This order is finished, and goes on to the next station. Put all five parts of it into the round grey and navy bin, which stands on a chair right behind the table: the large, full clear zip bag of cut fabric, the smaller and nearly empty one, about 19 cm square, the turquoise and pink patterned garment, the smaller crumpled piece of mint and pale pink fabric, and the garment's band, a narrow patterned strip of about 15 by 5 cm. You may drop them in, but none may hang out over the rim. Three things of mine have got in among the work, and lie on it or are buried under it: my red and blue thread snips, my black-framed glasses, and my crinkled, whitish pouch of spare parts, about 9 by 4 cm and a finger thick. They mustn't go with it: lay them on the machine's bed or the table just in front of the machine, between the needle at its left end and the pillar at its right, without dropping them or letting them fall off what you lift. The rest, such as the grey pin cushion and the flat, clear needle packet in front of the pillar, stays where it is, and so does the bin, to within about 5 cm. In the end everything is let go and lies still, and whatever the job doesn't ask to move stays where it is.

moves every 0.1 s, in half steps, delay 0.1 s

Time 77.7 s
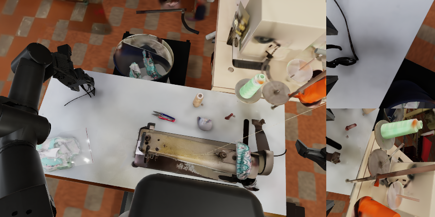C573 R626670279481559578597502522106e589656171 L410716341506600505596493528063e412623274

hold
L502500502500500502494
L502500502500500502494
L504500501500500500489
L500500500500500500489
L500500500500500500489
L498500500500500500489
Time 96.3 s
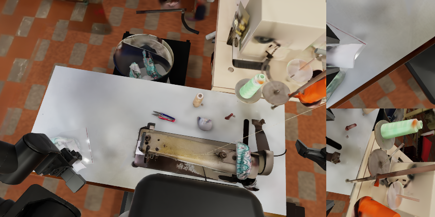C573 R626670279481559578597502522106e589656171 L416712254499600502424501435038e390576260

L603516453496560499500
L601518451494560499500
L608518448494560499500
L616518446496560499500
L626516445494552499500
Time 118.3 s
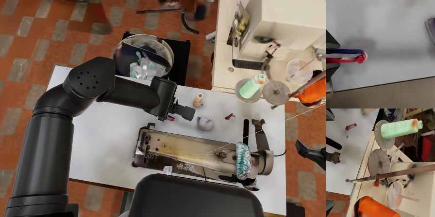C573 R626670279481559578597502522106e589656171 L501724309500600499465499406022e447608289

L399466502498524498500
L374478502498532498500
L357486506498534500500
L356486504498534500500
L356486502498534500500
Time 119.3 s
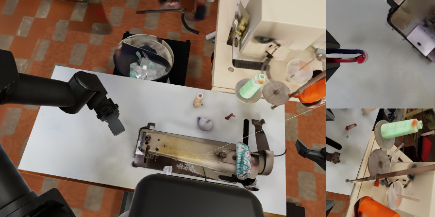C573 R626670279481559578597502522106e589656171 L440715299500600495414498450022e406586278

L465496372495538497500
L480498369497536496500
L506500365495536497500
L520502362496536499500
L541504367496538499500
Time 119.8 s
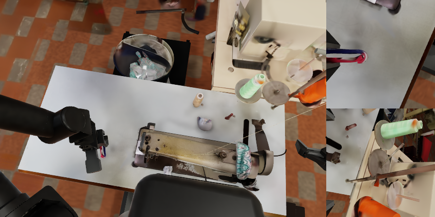C573 R626670279481559578597502522106e589656171 L437715270500600494402499479022e400583273

L552508362492538499500e520550523
L570510371491536497500e534574530
L583514377493530497500
L601518394493526497500
L614520402491520497500
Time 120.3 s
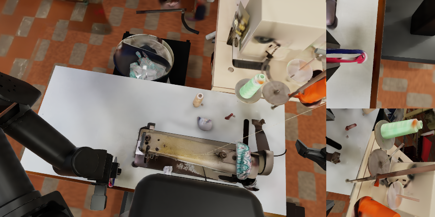C573 R626670279481559578597502522106e589656171 L452717243498600492400498509022e409597279

L628522432495512497500
L633524448495506497500
L617522475501506496500
L600518490505508495500
L573514519517516495500
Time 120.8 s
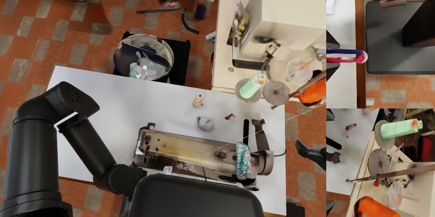C573 R626670279481559578597502522106e589656171 L482723232498600493402499518022e433619284

L556508543530524495500
L536520542528522497500
L527532536524518496500e525526489
L512538520514510498500e495534483
L500538500
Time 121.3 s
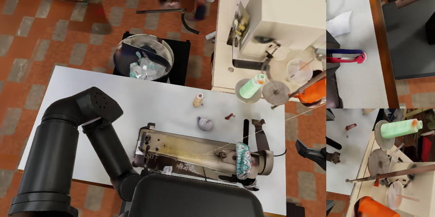C573 R626670279481559578597502522106e589656171 L492728241502599514406498533022e445623284

L502530498
L504526497
L504514497e484518489
L503506495e482514491
hold
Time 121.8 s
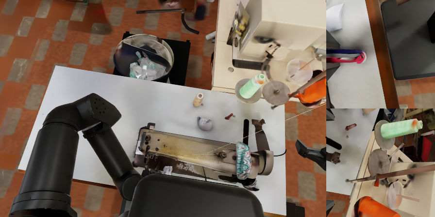C573 R626670279481559578597502522106e589656171 L492733241502599514406498533022e444628282

hold
hold
hold
L500500500500500500517
L500500500500500500517
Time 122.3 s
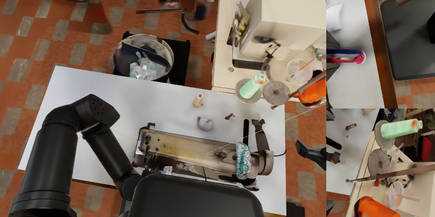C573 R626670279481559578597502522106e589656171 L492733241502599514406498533025e443629281

L500500500500500500513
hold
hold
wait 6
L500486500
L500472500
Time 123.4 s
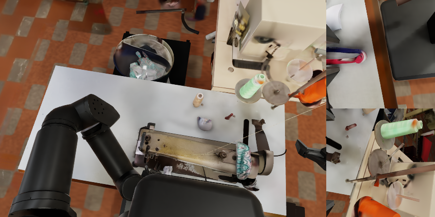C573 R626670279481559578597502522106e589656171 L492733241502599514406498533038e442628281

L500442500498498500500
L500422498498496500500e468466514
L488434480486488501500e450476505
L476458460474480503500
L464478456472478503500
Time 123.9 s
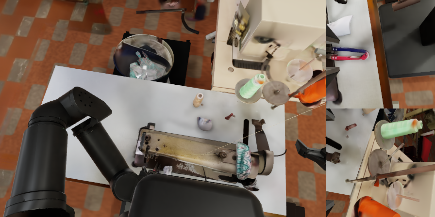C573 R626670279481559578597502522106e589656171 L488719236499600503403498526038e433622282

L457488455472478501500
L425496479482486503500
L405498503492494501500
L386492521
L378484532
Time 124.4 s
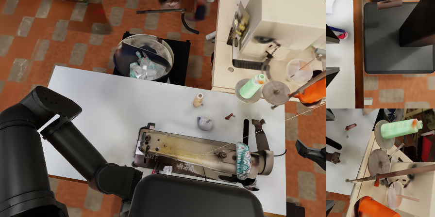C573 R626670279481559578597502522106e589656171 L470717231499599489402501517038e414613277

L399454547504494499500
L425430558506492497500
L466400571507492493500
L488384581508492490500
L508374588512492488500
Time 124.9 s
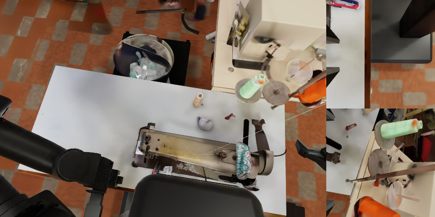C573 R626670279481559578597502522106e589656171 L453702240501599489401503514038e393589266

L512372589512492490500
L528366588512494488500
L538362589514496487500e488416431
L561378580514498487500e495456462
L585394564512498486500
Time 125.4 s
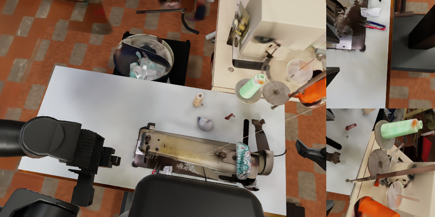C573 R626670279481559578597502522106e589656171 L461669258511599494401512509038e389565253

L608426537508500488500
L623450514506502491500
L634478486501506492500
L634496478499508492500
L635506472499510492500
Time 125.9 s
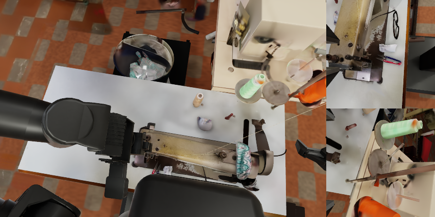C573 R626670279481559578597502522106e589656171 L491657262521598498403521508038e408558267

L635508472499508494500
L637510469497508494500
L639510469499508492500
L637508471499506492500
L637508469499506492500
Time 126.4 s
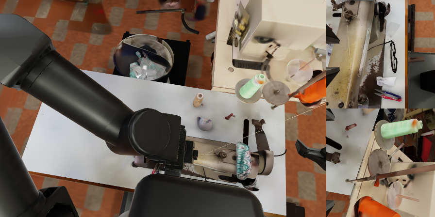C573 R626670279481559578597502522106e589656171 L525658257527596497404527512038e442559283

L639506473499504492500
L637508471497504492500
L625508473499504492500e596562505
L613508475499504494500e570608516
L579506478495502497500
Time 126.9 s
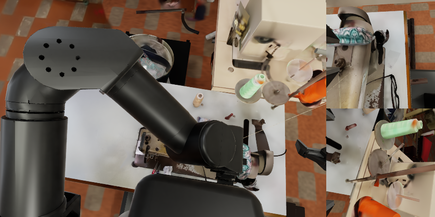C573 R626670279481559578597502522106e589656171 L557659253532595498407532516038e466571287

L551506479493500497500
L524504486
L509504484493500497500
L501502494
hold
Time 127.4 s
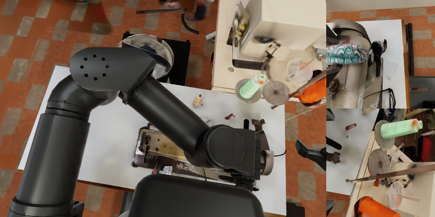C573 R626670279481559578597502522106e589656171 L564660251534594495407534515038e470589289

hold
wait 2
L504514499500500500509
L508528499500500502509
L509552496498500502506e501598494
L512570490
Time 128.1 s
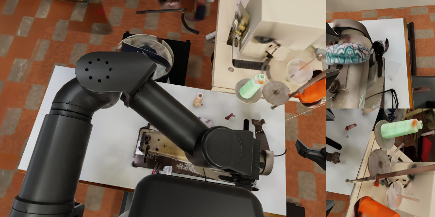C573 R626670279481559578597502522106e589656171 L565665251534594497408534517046e470596288

L506562491
L501546492
L499530496
L498528498
L500516500e497520494
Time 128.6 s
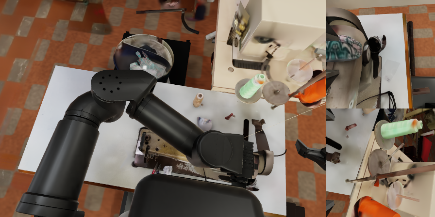C573 R626670279481559578597502522106e589656171 L566676250534594495407534516046e469610286

L500506498e497516496
hold
hold
hold
hold
L500500502500498500460
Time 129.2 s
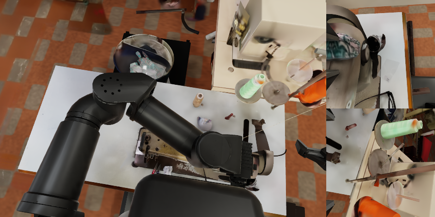C573 R626670279481559578597502522106e589656171 L566676250534594494407534516046e469612286

L500500502500498500460
L500500500500500500466
L498502498500500500485
L496504499
L498502500
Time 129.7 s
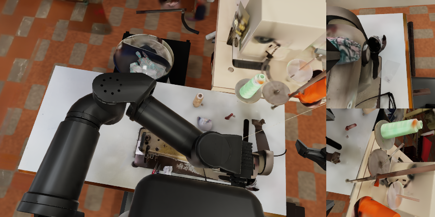C573 R626670279481559578597502522106e590655171 L566676250534594495407535515000e469612286

hold
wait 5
R498500498497494496465 L498496500
R493498495495490493465 L498490498500498500500
R486498488489476486472 L496472499498494498500
R479496485486466478491 L498456498495492495500e482508503
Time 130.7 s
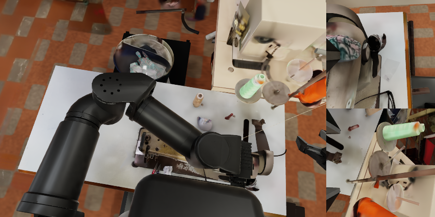C573 R625669278477563574595498531073e594652170 L565675250533594494407534513000e468613286

R478498482481458473500 L496450501490486492500e472516501
R472498479479452471500 L491454497486482490500
R472496479480450469500 L485458497480476489500
R472498479480448469500 L483462497476472488500
R469498477482448469500 L483468497471470487500
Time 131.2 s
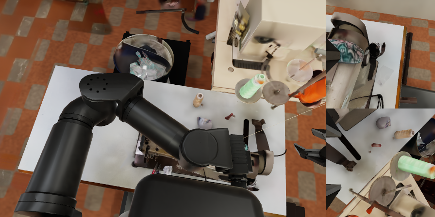C573 R618667274469580552572484568072e610640167 L562665250541591489409540490000e460617286

R469498477482448469500 L485472497471470487500
R467498477484448470500 L485478497472470489500
R468496479486448470500 L485480497472470489500
R464498478487446472500 L484482499469470487500
R462498478487446472500 L484484499469470487500
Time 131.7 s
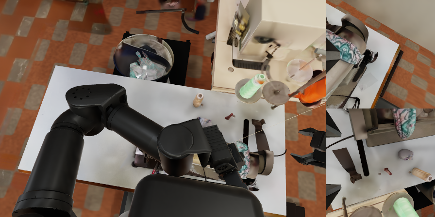C573 R610666269474593528528480594072e622626169 L557661249553582479420541457000e450629281

R462498478489446474500 L484488499470468489500
R460496481491444473500e537438526 L486488499472470489500
R458496481493442475500e536438528 L486486499472470489500e462546460
R456496482494442477500 L484486499470468489500e464546456
R454496480496442478500 L484486501472468489500
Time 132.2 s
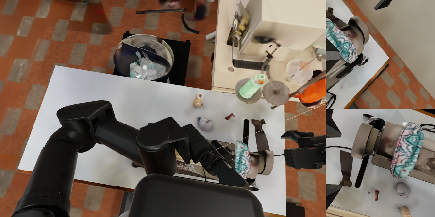C573 R600665264487598512475485596072e630612176 L553659249566571475439531427000e441642271

R452498480496442480500 L484488501471470487500
R450498481497442482500 L482488501469470487500
R448498483499440484500 L480490504468468490500
R446498483501438486500 L482490501470468489500
R444498484502440487500 L482490501470468489500
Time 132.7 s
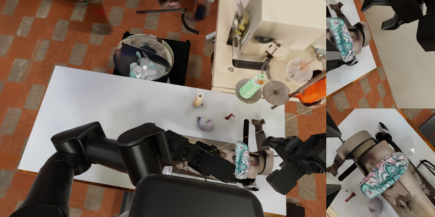C573 R587664260498600507428493569072e635601187 L549657249578559478463514408000e435654255

R442498484502440489500 L482490499472470489500
R442496484503438491500 L484488501474472490500
R448496485503444491500 L486490501476476492500
R453498488503450491500 L489490504481480493500
R466500490501464494500 L491492504489486494500e489506474
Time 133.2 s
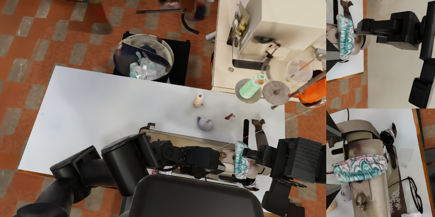C573 R573663257501600510404498526072e637587201 L545655249585549483484495401000e433661238

R478500492499476496500 L495492505493490495500e486500490
R489500496500490498500 L494496511500494498500
L497498509
Re501508496 L497498507
Re501508496 L499498506
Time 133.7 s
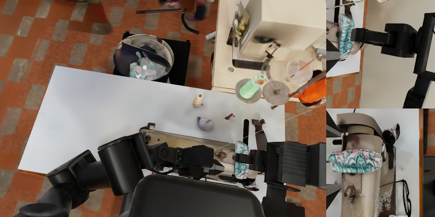C573 R571663256502599510401500517072e636581208 L545655248587547485487492401000e431662235

L499496508
L499496506
L499496504
hold
hold
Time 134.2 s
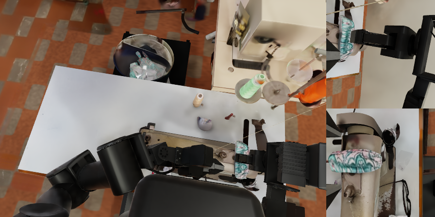C573 R570663256502599510401500517072e636582208 L544654249587547486488493401000e431662235

hold
hold
R502514502
R503528504
R503554504
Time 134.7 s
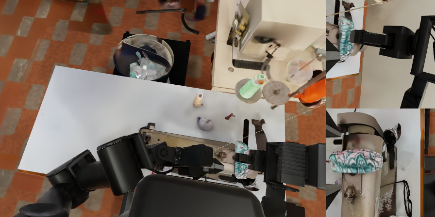C573 R571665257502599511401500516072e636582209 L544654249587547486488493401000e431662235

R501572504
R501564496
R501546492
R501532496
R502528498
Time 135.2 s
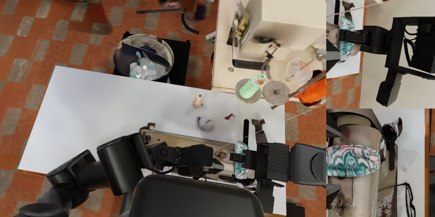C573 R571678257502599510401500516072e635582215 L544654249587547486488493401000e431662235

R502518498
R501508496
hold
hold
hold
R500502500500500502464
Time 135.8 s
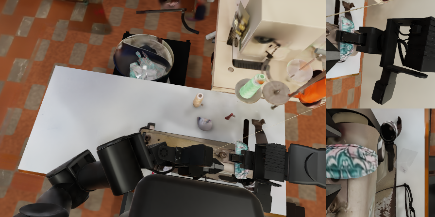C573 R571680257502599510401500516072e634583217 L544654249587547486488493401000e431662235

R500500500500500502464
R500500500500500500474
R502498500500500498488
R500498500500500498488
R500498500500500500488
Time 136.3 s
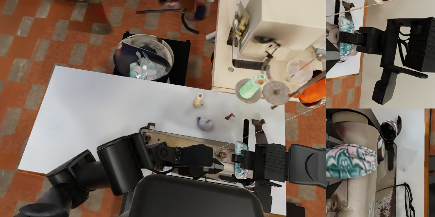C573 R571680257502599510401500516048e635583216 L544654249587547486488493401000e431662235

hold
hold
hold
hold
hold
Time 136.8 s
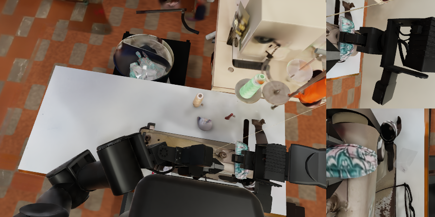C573 R571679257501599510401500516048e635583216 L544654249587547486488493401000e431662235

hold
hold
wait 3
R500488500 L500500500498500500540
R500476500 L500500500498500500540
R501442504504500499490 L502500500500500500540
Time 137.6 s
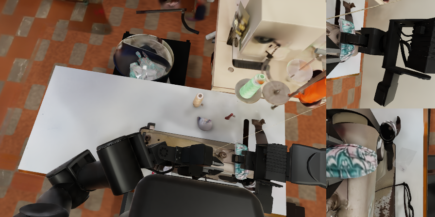C573 R571678256501600509401499516048e635583215 L544654249587547486488492401018e431662235

R499412504506500499490 L502502498500500500523
R496390509512500498490 L502500500500500500510e491492518
R496380509516500497490 Le490492522
R496408509514500499490 L497502509
R498440511510500500490
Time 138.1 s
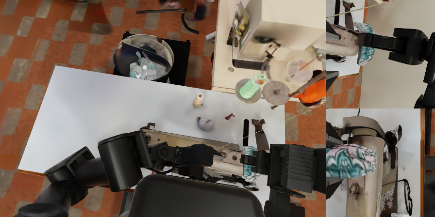C573 R570654256502599515401500516048e637583204 L544654250587547486488493401049e430661237

R499472506 L501500494
R501490506 L500500498e494494513
Le494494513
L499500506
hold
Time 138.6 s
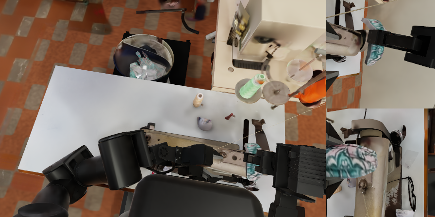C573 R569651256502599517401499516048e637583202 L544654249587547486488492401049e429661238

hold
hold
hold
hold
R497498505504500501490 L502500502496498499500
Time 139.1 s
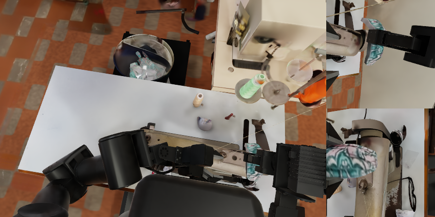C573 R570650257502598517401499516048e637583202 L544654249587547486488492401049e431661237

R492496510509500503490 L507498505490496500500
R477492518519500507490 L518492509477490498500
R468488526530502509490 L527486515466484494500
R464486527532502510490 L536484518460482493500e565518466
R462486525530500511490 L538486520458482491500e572514469
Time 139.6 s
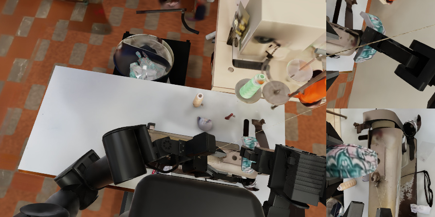C573 R565648263499593537402492517048e637585200 L549652251589542484496471404049e440664232

R470492516520500509490 L539492523468484494500
R480498504511500506490 L540500509477488496500
R490502500 L536504498487496498500
R493504495 L528506495494498499500e501498514
R497504496 L523508494e486496523
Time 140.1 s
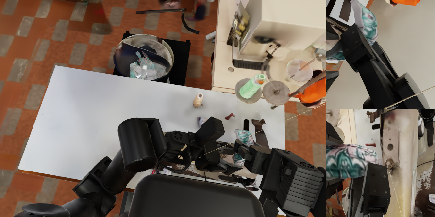C573 R561646266495588547402486516048e637587199 L558652253592536485503456410049e451666228

R497504496 L516514501
R497504496 L510506498
R497504496
hold
hold
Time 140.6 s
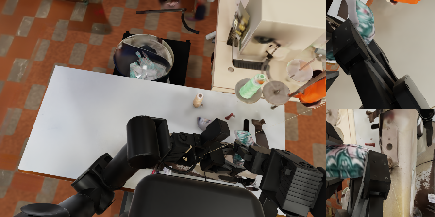C573 R561647266495588547402486516048e637587199 L560653254592536485503456410049e450665230

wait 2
L500500500500500500460
L500500500500500500460
L500500500500500500462
L500500498500500500481
L502498500500500498489
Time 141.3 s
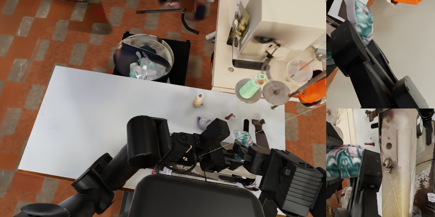C573 R561647266494588547402485515048e637587199 L560654254592537485503456410012e450665230

L500498500500500498490
L500498500500500500491
L500500500500500500491
L500500502500500500491
hold
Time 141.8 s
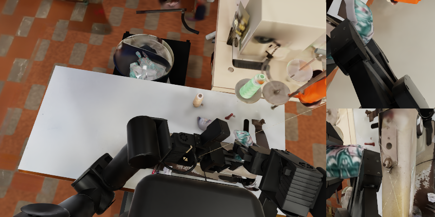C573 R561647266494588547402486516048e637587199 L560653253592536485503455411010e450665230

hold
hold
hold
R500500500500500500522
R500500500500500500522
R500500500500500500517
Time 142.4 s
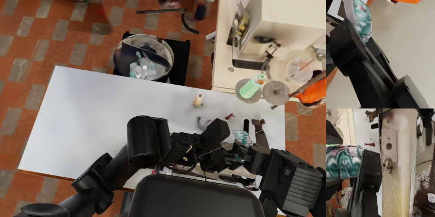C573 R561647266495588547402486516064e637587199 L560653254592536485503456410010e450665230

R498498500500500500505 L499500496
L499500496
hold
hold
hold
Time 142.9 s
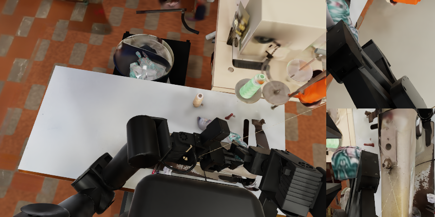C573 R561647265495588547402486516069e637587199 L560653254592536485503456410010e450665230

hold
L492496499
L482492501
R506500501 L459480507
R512498500 L439472509e460496517
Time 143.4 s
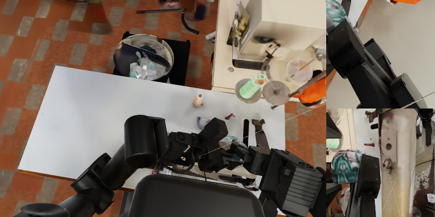C573 R560646265494588547402485515070e637589197 L557652253592537483502455411010e448665232

R535498502 L420464529506498501491e451492533
R551500501 L407468557511494506491
R565498498 L412474587518490511491
R569496498 L424486607525490516491
R563494501 L431498624530494521491e406428612
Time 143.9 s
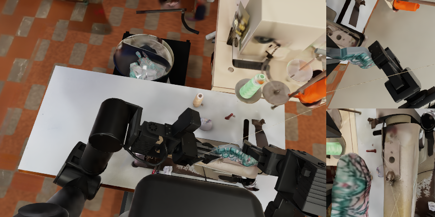C573 R572646265495589546402487514070e636600187 L536645263589544488506463407010e435658243

R556492504 L434508628531496527491e396406610
R539494503 L430514632534496530492
R527498503 L432512628534498528492
R512500500 L435514626533498527492e413384558
R504502499 L435522624534498528492e421384547
